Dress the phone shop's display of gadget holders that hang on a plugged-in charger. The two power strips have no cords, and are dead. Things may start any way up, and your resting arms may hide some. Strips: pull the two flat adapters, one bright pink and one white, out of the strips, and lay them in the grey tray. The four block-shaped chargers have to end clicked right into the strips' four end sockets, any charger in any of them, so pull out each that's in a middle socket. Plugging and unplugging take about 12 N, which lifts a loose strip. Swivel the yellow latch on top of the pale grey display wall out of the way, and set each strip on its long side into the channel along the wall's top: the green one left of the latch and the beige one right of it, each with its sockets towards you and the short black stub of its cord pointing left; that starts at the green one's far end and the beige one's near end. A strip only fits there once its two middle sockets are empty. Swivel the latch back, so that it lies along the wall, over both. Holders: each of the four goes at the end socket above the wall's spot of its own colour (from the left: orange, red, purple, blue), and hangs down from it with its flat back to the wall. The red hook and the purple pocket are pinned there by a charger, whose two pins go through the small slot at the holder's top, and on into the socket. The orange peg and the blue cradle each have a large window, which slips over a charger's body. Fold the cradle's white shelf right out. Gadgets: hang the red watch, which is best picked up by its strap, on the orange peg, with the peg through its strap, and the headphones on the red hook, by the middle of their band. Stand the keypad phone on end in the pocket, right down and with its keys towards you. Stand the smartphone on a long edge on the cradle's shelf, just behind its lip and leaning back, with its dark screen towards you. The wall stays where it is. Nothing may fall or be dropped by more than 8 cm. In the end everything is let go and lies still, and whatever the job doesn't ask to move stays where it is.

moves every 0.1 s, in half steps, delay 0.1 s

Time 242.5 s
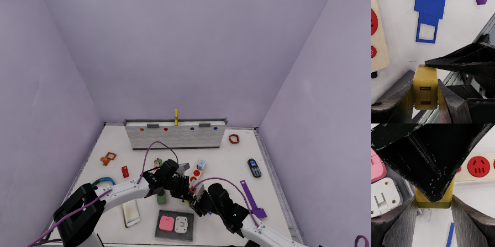C546 R510696313428556541550500587040 L510694317577564506561430464027

L500500500500500500475
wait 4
R498498501500500500540
R498498501500500500540
R498498501500500500538
R502506499499500498506
R506508494
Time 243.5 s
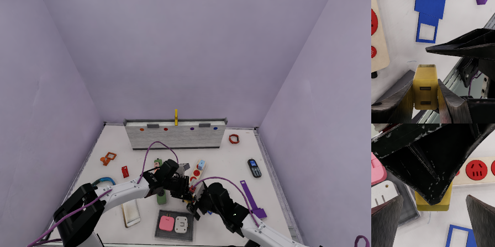C546 R510694314428555542550499587079 L510695317577564506561430464027

R508508493
R513504490
R518502487
R525500483
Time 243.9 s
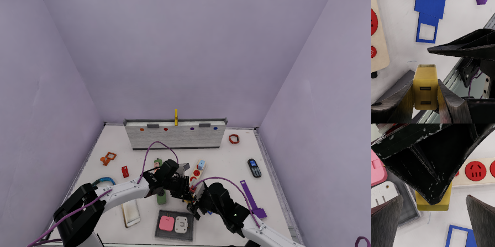C546 R510693314427554542550499587079 L510695317577564506561430464027

R529498479495500496500
R549492472494500494500
R563486466493500492500
R582490474494504490500
